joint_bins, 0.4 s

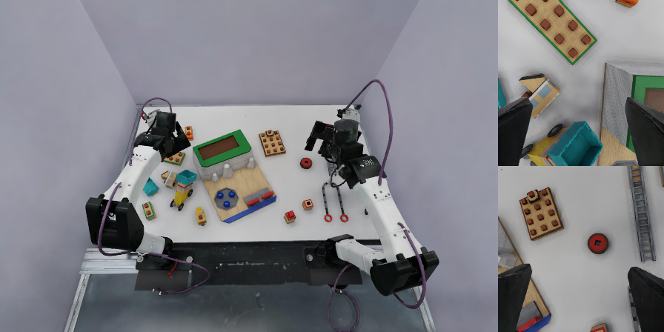R joints 13 63 66 -36 13 21, 321 -252 271, 86 -2 -50, -14 -97 -19, 90. L joints -7 84 71 -39 -20 -33, 366 293 171, 61 26 -74, 50 -86 11, 90. Camera -173 14 950, 51 -2 -86, -1 -100 1

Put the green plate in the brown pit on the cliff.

128 128 128 128 128 128 254 139 179 171 95 122 87 255
